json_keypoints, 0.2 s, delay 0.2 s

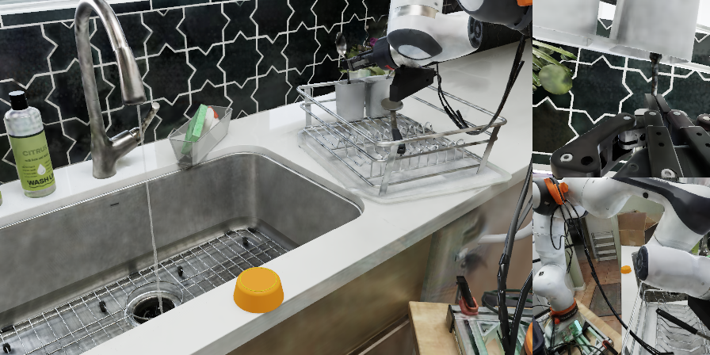R 284 -704 410, 64 -66 -39, 69 72 -10, 4. Camera 353 520 733, 9 -88 -46, -99 -11 0
{"arm": {"points": [207.7, -624.5, 456.5, 276.0, -713.0, 411.1, 292.7, -695.4, 408.6]}}

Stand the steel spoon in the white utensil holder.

{"arm": {"points": [208.0, -624.4, 439.2, 281.9, -708.7, 395.3, 295.1, -693.8, 393.6]}}
